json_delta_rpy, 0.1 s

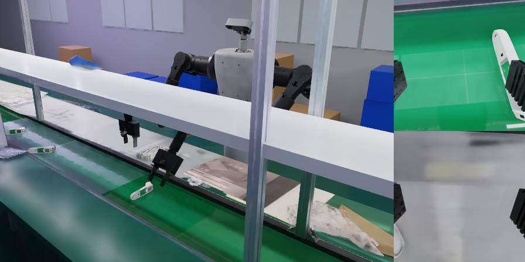R 472 -431 58, -2 0 -100, -1 -100 0, 80. L 706 50 73, 67 -3 -74, -8 -100 -4, 80. Camera 1703 1194 864, -70 -63 -34, -67 74 0

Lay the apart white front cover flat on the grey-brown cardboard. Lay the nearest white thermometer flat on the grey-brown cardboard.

{"left": {"position": {"x": -3.7, "y": -22.8, "z": -5.9}, "rotation": {"roll": -1.3, "pitch": -1.4, "yaw": -1.4}}}
